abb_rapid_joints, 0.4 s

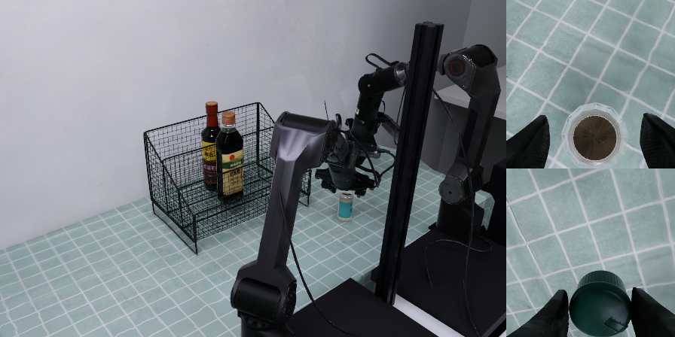R joints -1 90 -56 -1 51 110, 308 -292 112, 17 1 -99, -93 33 -16, 40. L joints -65 115 -75 -2 14 -1, 225 -166 87, 29 -55 -79, -88 -47 0, 56. Camera -473 694 735, 69 -55 -48, -62 -78 0
T_ROB_R: MoveAbsJ [-0.7,89.9,-56.0,-0.6,50.9,110.2], vmax, fine, tool0;
T_ROB_R: g_MoveTo 39.9;
T_ROB_L: MoveAbsJ [-65.4,115.3,-75.5,-2.0,14.3,-1.2], vmax, fine, tool0;
T_ROB_L: g_MoveTo 56.1;

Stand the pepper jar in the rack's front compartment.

T_ROB_R: MoveAbsJ [-1.1,90.0,-55.8,-0.9,50.3,109.0], vmax, fine, tool0;
T_ROB_R: g_MoveTo 0.0;
T_ROB_L: MoveAbsJ [-65.5,114.8,-76.2,-1.6,15.2,-1.5], vmax, fine, tool0;
T_ROB_L: g_MoveTo 56.3;
